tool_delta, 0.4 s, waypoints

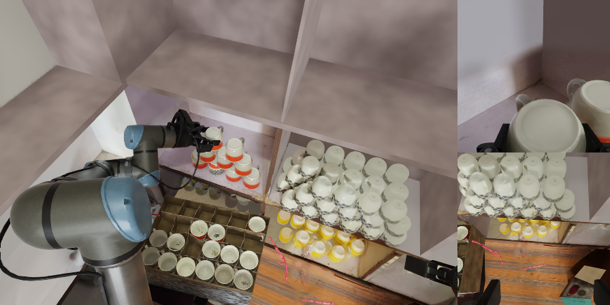R 408 593 173, 12 88 46, 96 2 -30, 88. L -55 801 711, 80 44 41, 45 1 -89, 68. Camera 1002, 0 78 62, 100 0 0

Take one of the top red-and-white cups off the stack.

L531460463531513490477
